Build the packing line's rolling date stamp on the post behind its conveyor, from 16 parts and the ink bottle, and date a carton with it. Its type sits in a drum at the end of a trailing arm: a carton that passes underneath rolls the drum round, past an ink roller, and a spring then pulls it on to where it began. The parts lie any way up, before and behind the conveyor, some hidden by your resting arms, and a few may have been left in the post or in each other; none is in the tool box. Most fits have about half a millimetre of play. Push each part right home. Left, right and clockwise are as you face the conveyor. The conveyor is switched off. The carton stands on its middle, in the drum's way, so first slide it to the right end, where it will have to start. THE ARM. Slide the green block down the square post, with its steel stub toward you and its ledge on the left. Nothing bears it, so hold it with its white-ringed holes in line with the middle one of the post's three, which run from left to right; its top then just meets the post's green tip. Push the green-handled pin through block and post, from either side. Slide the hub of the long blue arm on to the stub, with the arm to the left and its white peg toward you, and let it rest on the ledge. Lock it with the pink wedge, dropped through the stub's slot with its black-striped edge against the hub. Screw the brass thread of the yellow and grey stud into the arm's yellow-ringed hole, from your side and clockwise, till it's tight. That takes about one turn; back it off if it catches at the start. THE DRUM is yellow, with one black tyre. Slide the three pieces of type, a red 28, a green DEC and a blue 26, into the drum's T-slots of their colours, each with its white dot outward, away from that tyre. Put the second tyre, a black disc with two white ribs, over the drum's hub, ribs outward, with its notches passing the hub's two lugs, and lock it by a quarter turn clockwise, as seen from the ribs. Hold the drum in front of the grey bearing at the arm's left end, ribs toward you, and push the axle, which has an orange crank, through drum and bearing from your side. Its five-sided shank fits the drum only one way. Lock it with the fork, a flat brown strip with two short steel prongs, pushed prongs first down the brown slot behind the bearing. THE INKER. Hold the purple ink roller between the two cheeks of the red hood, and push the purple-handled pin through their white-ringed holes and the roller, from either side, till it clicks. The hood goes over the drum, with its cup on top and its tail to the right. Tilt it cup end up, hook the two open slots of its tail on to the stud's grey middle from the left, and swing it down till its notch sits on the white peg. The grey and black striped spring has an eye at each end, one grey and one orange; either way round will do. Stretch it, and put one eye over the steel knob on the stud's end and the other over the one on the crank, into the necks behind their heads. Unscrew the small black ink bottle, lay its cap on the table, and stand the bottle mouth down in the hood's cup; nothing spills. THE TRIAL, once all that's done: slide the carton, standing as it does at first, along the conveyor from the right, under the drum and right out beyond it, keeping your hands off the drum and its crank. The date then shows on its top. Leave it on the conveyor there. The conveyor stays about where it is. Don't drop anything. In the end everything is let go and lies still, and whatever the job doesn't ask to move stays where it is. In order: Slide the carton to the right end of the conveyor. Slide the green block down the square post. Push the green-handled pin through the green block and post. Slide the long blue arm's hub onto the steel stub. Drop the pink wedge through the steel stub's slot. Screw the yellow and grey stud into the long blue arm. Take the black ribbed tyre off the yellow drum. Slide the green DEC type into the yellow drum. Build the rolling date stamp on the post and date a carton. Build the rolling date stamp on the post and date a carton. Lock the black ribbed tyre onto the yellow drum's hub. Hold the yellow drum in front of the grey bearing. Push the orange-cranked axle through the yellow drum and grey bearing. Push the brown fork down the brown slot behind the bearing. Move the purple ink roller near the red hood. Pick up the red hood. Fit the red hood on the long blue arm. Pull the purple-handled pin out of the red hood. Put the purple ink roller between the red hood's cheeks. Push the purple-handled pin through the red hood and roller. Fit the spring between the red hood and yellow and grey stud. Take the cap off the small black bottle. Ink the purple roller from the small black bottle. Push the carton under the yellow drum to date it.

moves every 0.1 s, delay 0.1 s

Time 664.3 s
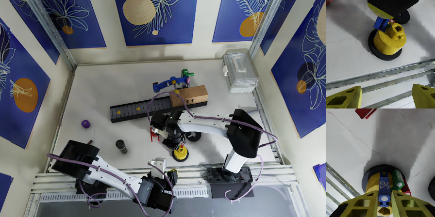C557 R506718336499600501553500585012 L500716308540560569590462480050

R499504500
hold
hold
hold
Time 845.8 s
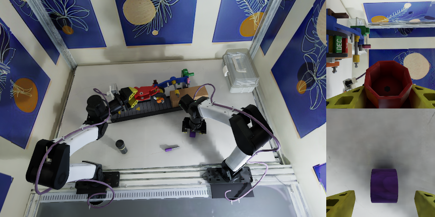C557 R531726357500600501600501491062 L466672382580500560499400501040

hold
hold
hold
R500500499500500500460
R500500499500500500460
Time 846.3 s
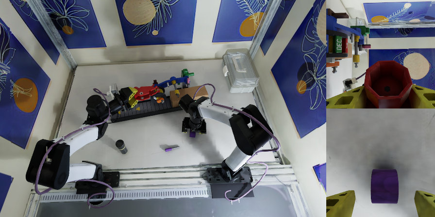C557 R531726357499600501600501491053 L466672382580500560499400501040

R499500500500500500472
R499500500500500500489
R499500500500500500489
R499500500500500500490
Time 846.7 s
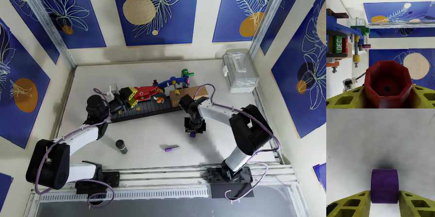C557 R531726357500600501600501491028 L466672382580500560499400501040

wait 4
R500488500
R500477500
R494468500504494497490
R488461502508489494490
R486462502512484492490
R489463504515482489490
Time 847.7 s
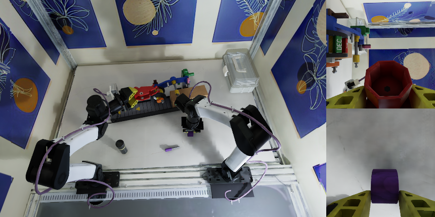C557 R527721356501600503600499500028 L466672382580500560499400501040

R493465506516482488490
R493465508517482487490
R492465510518482488490
R492465511519482487490
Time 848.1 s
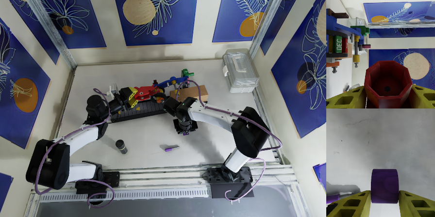C557 R520715355508598516597489520028 L466672382580500560499400501040

R492466511519481487490
R492466512519481487490
R491466512519481487490
R491467513519482486490
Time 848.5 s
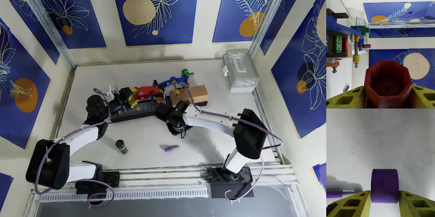C557 R514708355511594532590477538028 L466672382580500560499400501040

R489467513520481486490
R489468513520481486490
R489468513520481486490
R487466514520481486490
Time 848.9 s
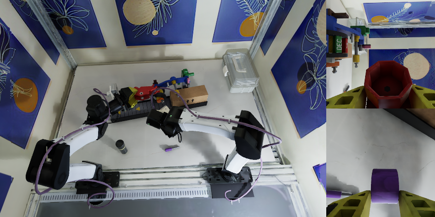C557 R508702355511587548577462552028 L466672382580500560499400501040

R485465515520481487490
R483465515521481488490
R482465515521481488490
R480464514521481489490
